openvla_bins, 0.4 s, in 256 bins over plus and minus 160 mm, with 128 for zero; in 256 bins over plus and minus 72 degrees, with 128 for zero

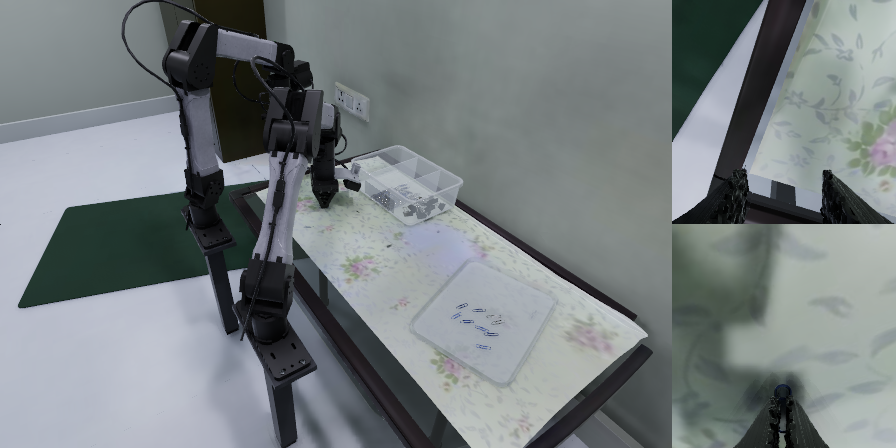R -32 -55 1115, 0 81 58, 13 58 -80, 6. L -147 -222 1150, 0 81 59, 78 37 -50, 36. Camera 631, 0 -80 -59

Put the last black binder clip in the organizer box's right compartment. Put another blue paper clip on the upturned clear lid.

156 112 83 135 131 129 0 128 128 128 128 128 128 96
